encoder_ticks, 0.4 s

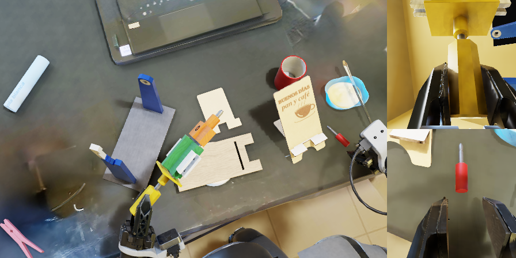R joints 28 -51 -27 16 28 14 49, 138 -407 32, 60 10 -79, 19 -98 2, 33. L joints -5 47 -45 -15 76 20 46, 248 52 170, 66 -60 44, 54 -2 -84, 26. Camera 96 35 979, 26 -15 -95, -49 -87 0
2361,1468,1741,2231,2367,2205,2604,33,1987,2585,1541,1880,2908,2280,2575,26

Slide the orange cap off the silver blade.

2456,1536,1701,2092,2317,2045,2553,33,1960,2628,1537,1844,2855,2211,2507,0
